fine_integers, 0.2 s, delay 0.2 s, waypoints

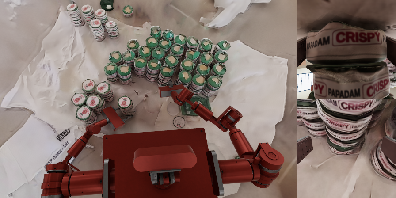R 594 -128 107, 73 8 -68, 7 -100 -4, 94. L 442 168 16, 49 -72 -49, 82 57 0, 87. Camera 7 39 1274, 38 -2 -92, -7 -100 -1
59354,-12757,10676,-28195,-777,-12348,9400,44173,16801,1609,9979,18949,-5814,8718

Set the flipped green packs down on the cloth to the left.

59311,-12648,10003,-28245,-963,-12855,9400,44135,16863,1297,9902,19179,-5865,6594
